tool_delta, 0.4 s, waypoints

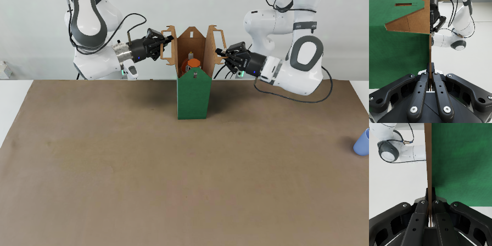R -43 570 792, 85 -1 52, 1 100 1, 3. L 136 569 721, -88 -1 47, 2 -100 0, 3. Camera 878, 2 81 58, 100 -2 0

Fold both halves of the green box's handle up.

R503500505498500500497 L503501503501498499497
